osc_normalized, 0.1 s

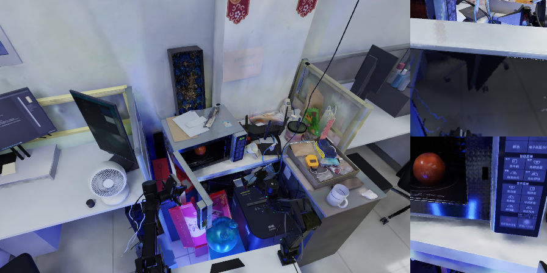R 420 -223 124, 92 37 -6, 38 -93 0, 87. L 332 152 222, 41 -87 -27, -90 -44 2, 4. Camera -280 175 1167, 70 -15 -70, -20 -98 0

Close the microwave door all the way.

[-0.042, -0.076, 0.003, 0.006, -0.004, 0.005, -1.00, 0.000, 0.000, 0.000, 0.000, 0.000, 0.000, 0.96]
